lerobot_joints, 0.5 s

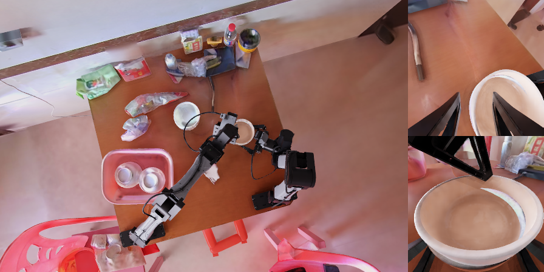R joints -22 110 18 50 -67 -39, 301 -262 33, 61 75 -27, 77 -64 -3, 97. L joints -56 139 118 -28 -4 -24, 364 -203 86, 43 -50 -75, -56 -80 21, 44. Camera 255 -58 1461, 7 -1 -100, -27 -96 -1
{"right_j1.pos": -21.8, "right_j2.pos": 110.5, "right_j3.pos": 17.5, "right_j4.pos": 50.2, "right_j5.pos": -66.7, "right_j6.pos": -38.6, "right_grip.pos": 99, "left_j1.pos": -55.9, "left_j2.pos": 139.2, "left_j3.pos": 117.9, "left_j4.pos": -27.7, "left_j5.pos": -4.4, "left_j6.pos": -23.7, "left_grip.pos": 44}

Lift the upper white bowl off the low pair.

{"right_j1.pos": -21.6, "right_j2.pos": 110.5, "right_j3.pos": 17.9, "right_j4.pos": 50.3, "right_j5.pos": -66.5, "right_j6.pos": -38.6, "right_grip.pos": 100, "left_j1.pos": -56.3, "left_j2.pos": 140.0, "left_j3.pos": 117.2, "left_j4.pos": -26.1, "left_j5.pos": -5.1, "left_j6.pos": -24.4, "left_grip.pos": 44}
